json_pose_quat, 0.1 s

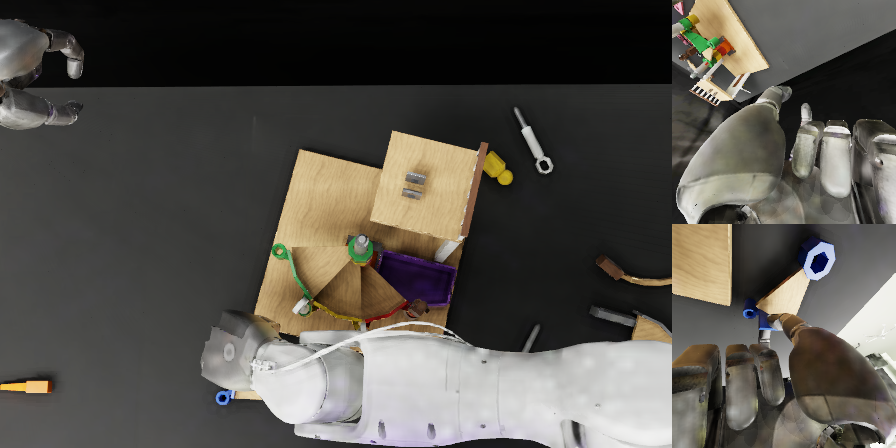R 272 155 42, 1 0 -100, -61 -80 0, 2, tips -42 -89 189, -40 -96 189, -26 -77 96, -8 -80 90, 10 -86 79. L 565 331 251, 3 -26 -96, 99 12 0, 28, tips -48 77 194, -45 113 194, -25 79 99, -6 81 93, 14 87 84. Camera 260 33 1030, 20 0 -98, 2 -100 0
{"right": {"position": [0.272, 0.155, 0.042], "rotation": [0.001, -0.947, 0.320, -0.002], "gripper": 0.002, "thumb": [-0.042, -0.089, 0.189], "index": [-0.040, -0.096, 0.189], "middle": [-0.026, -0.077, 0.096], "ring": [-0.008, -0.080, 0.090], "little": [0.010, -0.086, 0.079]}, "left": {"position": [0.565, 0.331, 0.251], "rotation": [0.100, 0.657, 0.742, -0.090], "gripper": 0.028, "thumb": [-0.048, 0.077, 0.194], "index": [-0.045, 0.113, 0.194], "middle": [-0.025, 0.079, 0.099], "ring": [-0.006, 0.081, 0.093], "little": [0.014, 0.087, 0.084]}}

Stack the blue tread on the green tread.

{"right": {"position": [0.273, 0.155, 0.058], "rotation": [0.002, -0.947, 0.321, -0.002], "gripper": 0.000, "index": [-0.040, -0.097, 0.190]}, "left": {"position": [0.565, 0.330, 0.251], "gripper": 0.030, "thumb": [-0.048, 0.077, 0.193], "index": [-0.045, 0.112, 0.194]}}
